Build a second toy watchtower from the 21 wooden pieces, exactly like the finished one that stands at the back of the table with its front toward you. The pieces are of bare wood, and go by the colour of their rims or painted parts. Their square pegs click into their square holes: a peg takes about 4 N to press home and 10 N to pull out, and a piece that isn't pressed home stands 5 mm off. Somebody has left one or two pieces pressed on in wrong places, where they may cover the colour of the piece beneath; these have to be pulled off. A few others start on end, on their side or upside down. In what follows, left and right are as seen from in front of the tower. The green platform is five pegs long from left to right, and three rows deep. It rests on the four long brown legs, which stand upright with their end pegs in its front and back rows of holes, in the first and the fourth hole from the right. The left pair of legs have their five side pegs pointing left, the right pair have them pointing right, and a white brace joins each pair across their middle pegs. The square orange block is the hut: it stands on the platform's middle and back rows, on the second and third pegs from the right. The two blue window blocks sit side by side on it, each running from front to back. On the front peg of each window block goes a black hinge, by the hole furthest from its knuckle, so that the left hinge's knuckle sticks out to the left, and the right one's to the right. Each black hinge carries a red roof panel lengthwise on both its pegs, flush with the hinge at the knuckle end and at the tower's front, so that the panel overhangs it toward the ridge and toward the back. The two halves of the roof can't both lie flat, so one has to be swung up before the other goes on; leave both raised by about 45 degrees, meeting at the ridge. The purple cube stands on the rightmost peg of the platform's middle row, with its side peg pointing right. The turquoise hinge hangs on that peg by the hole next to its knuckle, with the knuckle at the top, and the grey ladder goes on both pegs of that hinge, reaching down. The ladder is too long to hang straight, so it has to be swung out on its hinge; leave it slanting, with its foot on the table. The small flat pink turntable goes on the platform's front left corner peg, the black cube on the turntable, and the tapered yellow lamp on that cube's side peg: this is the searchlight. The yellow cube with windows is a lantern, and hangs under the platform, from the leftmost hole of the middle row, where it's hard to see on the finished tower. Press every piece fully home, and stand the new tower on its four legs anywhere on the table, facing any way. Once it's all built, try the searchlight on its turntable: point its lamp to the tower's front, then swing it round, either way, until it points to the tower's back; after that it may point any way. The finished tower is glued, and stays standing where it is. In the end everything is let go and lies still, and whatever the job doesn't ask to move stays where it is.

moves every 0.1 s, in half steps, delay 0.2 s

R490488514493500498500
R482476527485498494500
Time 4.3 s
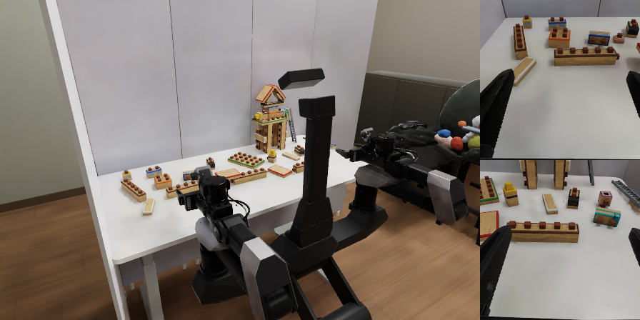C525 R611617535454504589588497547097 L465618452451504587587502549098

R472478548478500491500
R461488560473498488500
R472504554475502488500
R471516557475502488500
R464518561475500489500
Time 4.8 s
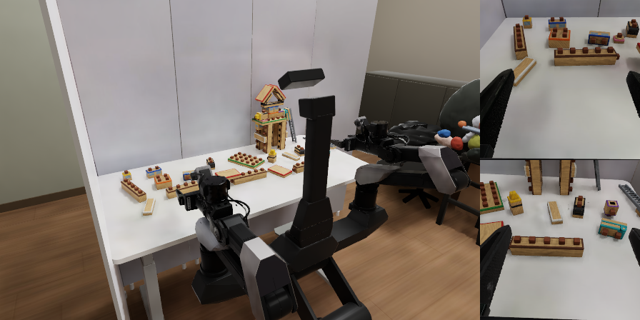C525 R605610542452511587587498549097 L465618452451504587587502549098

R445520563473492488500
R467524547478498491500
R457534517485486488480
R441538495491474486480
R447532488492476490488
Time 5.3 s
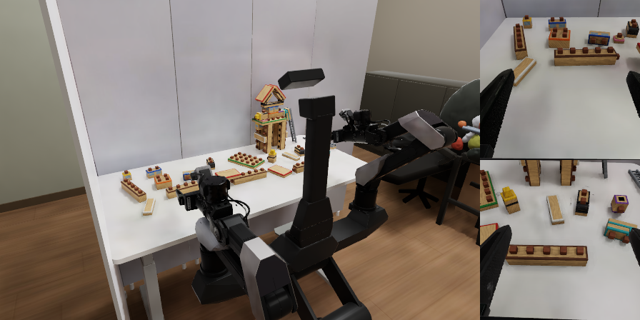C525 R597610554452525584587500550094 L465618452451504587587502549098

R442534486492474488483
R435534484493470486485
R447532488494474487491
R447536486492474488500
R439536487494472487500
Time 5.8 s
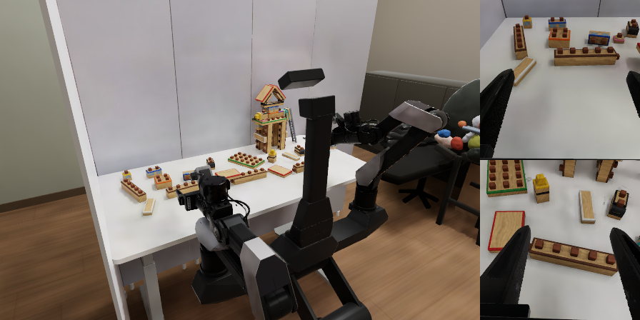C525 R584615552438532572575495566065 L465618452451504587587502549098

R449532488494478487500
R447536486493476486500
R437536483495470485500
R450530490494478489500
R450534490494478487500
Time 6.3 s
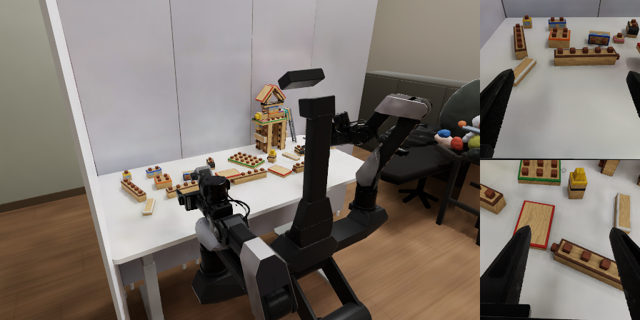C525 R571620549427538557559491580064 L465618452451504587587502549098

R438536485493470486500
R450530490494478489500
R450534490494478487500
R440538485495472485500
R451528492496478489500
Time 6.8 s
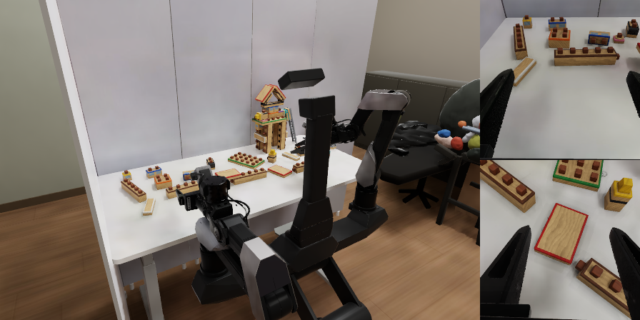C525 R559625547420545540540490591064 L465618452451504587587502549098

R452536489494478487500
R442538484495472485500
R452530489496478489500
R451534487494478487500
R444538483495472485500
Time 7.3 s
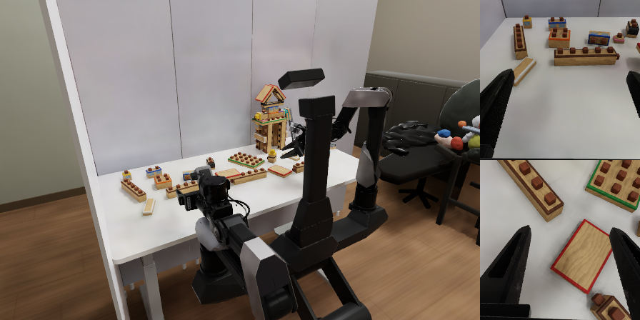C525 R545629544417551522519489597064 L465618452451504587587502549098

R452528489496478489500
R451534487494478487500
R442538484495472485500
R450530490497478491500
R451536487494478489500
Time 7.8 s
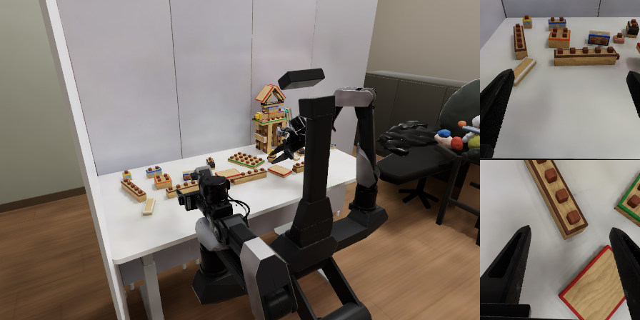C525 R533634541419558504498490600064 L465618452451504587587502549098

R445540483495472485500
R452530489496478489500
R454534488495480487500
R456534488495478487500
R452530489497478491500
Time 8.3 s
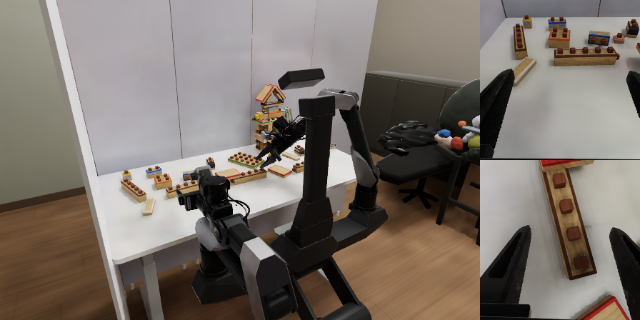C525 R521639539424564487478493597064 L465618452451504587587502549098

R473528490497488491500
R478524491495490491500
R480520490497488492500
R477516493498488494500
R483520493498490494500
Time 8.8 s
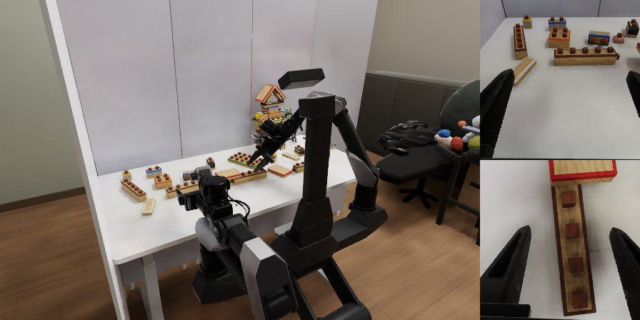C525 R513643537430568476465496593064 L465618452451504587587502549098

R485518494498492494500
R487516494498494494500
R487514494498494494500
R487514492499492496500
R489512493499494496500
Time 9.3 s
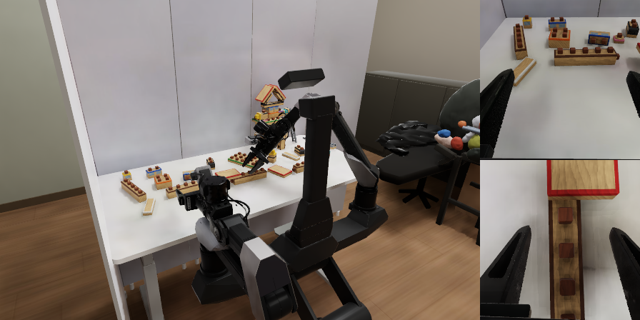C525 R508645536434569471458498591064 L465618452451504587587502549098

R496510495
R501508496
R503506497
R503504497
R503504497
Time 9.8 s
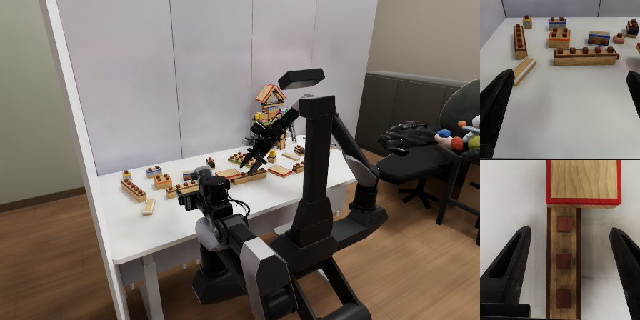C525 R506646536436570469456498590064 L465618452451504587587502549098

R503504497
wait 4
R497514497
R494526494
R496528493497500499500
R496526495
R493520498
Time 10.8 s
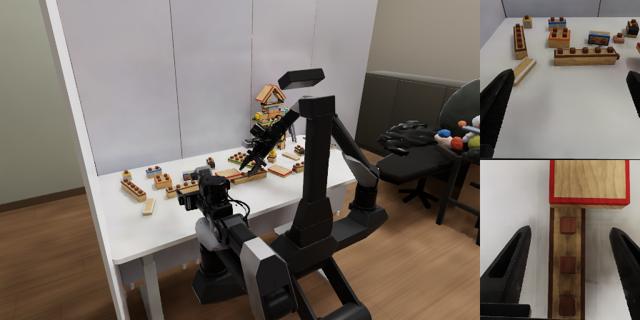C525 R506648535436570469455499589064 L465618452451504587587502549098

R492518496
R494518496
R494516496
R497516497
R497514497
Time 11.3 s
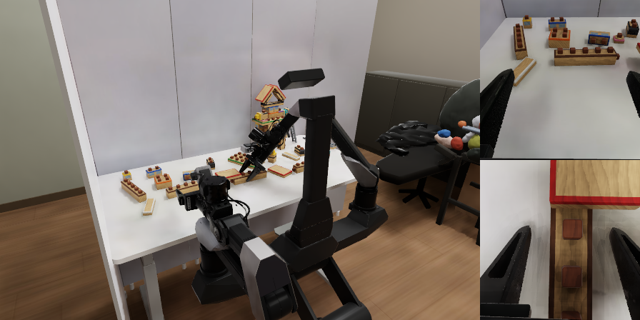C525 R505653534436570468455500589064 L465618452451504587587502549098

R497510499499500498460
R497504499500500500460
R498500501500502500460
R498498501500502500466
R500498500500500500469
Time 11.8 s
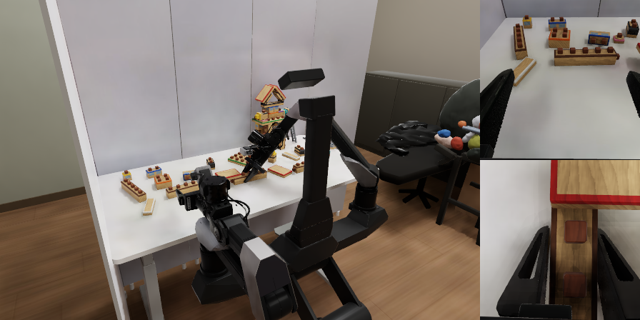C525 R504655533437570467454500589032 L465618452451504587587502549098

R498498501500500500469
R498498501500500500469
hold
hold
hold
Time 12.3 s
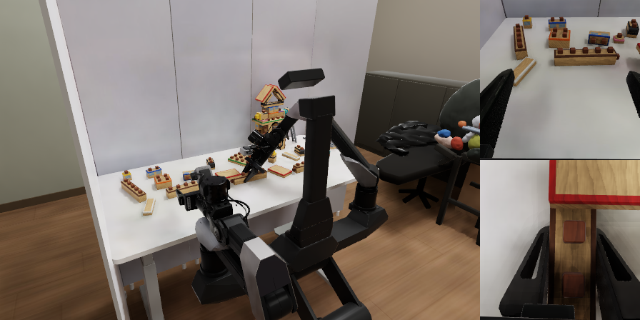C525 R504655533437570468455500589031 L465618452451504587587502549098

hold
L493490515494500496500
L484478529487500492500
L472480548478500486500
L468478560478500486500
L476490546483502489500
L474500549486500490500
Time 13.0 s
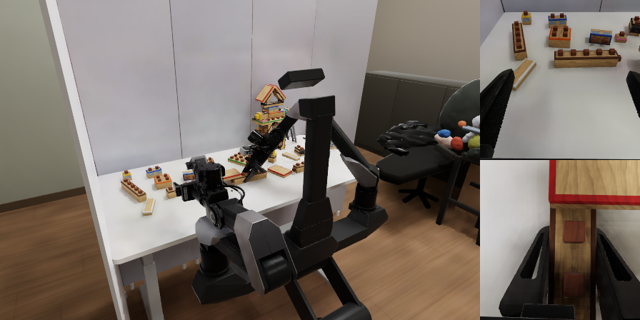C525 R504655533437570467455500589031 L461614458451513586587501549098

L471502557486500490500
L466508569480502486500
L490516563485516493500
L513520557491530499500
L526526550492536501500
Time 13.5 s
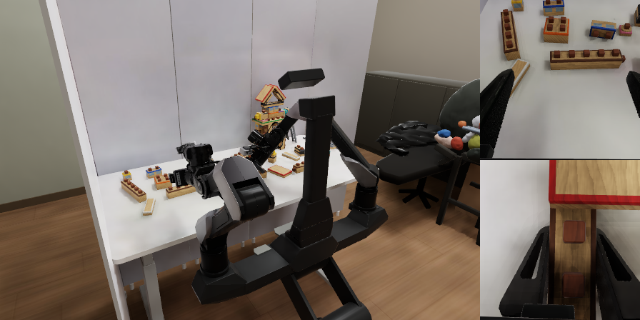C525 R504655533437570467455501589031 L455614472456528585589500546098

L527530548492534501500
L527532548492534501500
L529534549491536499500
L529532549489538499500
L529530549490538501500
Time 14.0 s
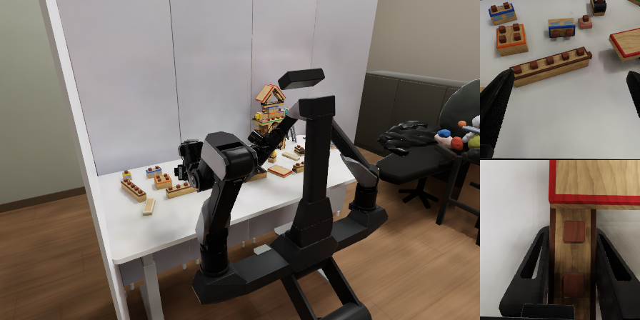C525 R504655533437570467455501589031 L462618485483532593598503517098

L528524552494536502500
L529524554494538502500
L531526553494538500500
L529524554494538500500
L529524554492538501500
